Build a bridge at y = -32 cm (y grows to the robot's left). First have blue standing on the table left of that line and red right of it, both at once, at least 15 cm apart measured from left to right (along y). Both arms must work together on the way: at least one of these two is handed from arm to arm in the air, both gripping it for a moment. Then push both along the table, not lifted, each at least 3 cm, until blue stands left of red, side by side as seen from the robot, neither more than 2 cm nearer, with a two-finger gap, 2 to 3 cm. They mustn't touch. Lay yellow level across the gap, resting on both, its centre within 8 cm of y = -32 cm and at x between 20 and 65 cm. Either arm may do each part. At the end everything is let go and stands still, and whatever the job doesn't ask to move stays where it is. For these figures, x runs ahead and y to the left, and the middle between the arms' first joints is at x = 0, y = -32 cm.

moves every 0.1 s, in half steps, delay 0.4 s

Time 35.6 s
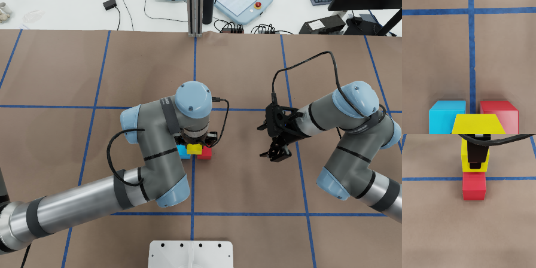C569 R552670306460592500501500600088 L499680307500600500600500499051

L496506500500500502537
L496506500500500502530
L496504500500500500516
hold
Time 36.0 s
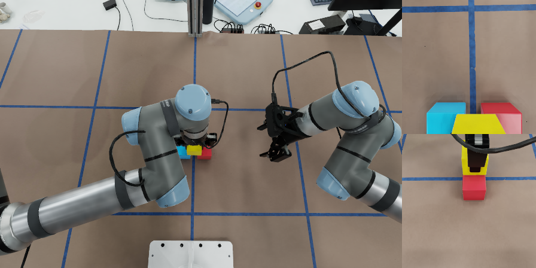C569 R552670306460592500501500600088 L499682307500600500600500499064

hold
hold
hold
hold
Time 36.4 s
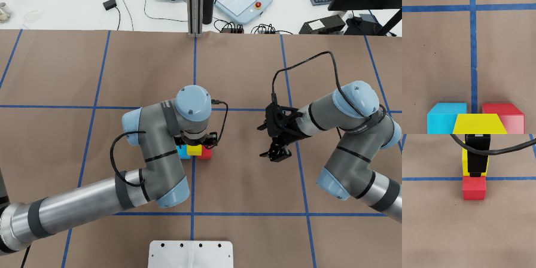C569 R552670306460592500501500600088 L499682307499600500600501499087

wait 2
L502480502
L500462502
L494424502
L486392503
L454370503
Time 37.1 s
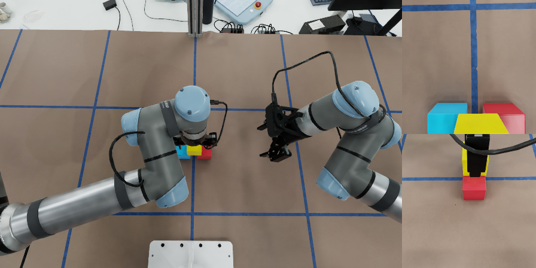C569 R552670306460592500501500600088 L498682307500600500600500499087

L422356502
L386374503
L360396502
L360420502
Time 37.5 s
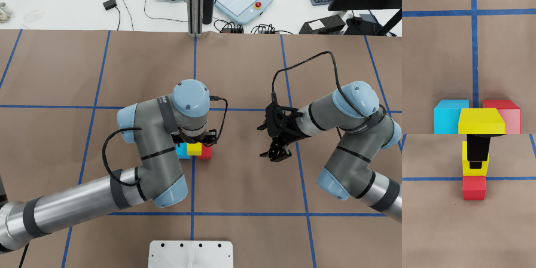C569 R552670306460592500501500600088 L497673307500600500600500499087

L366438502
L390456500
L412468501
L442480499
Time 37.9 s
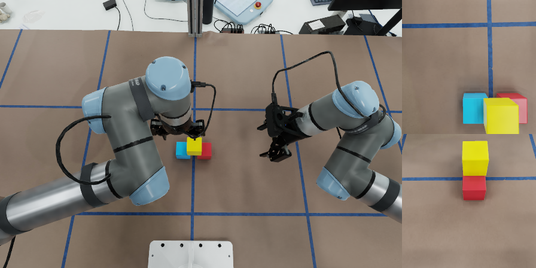C569 R552670306460592500501500600088 L484658307500600500600500499087

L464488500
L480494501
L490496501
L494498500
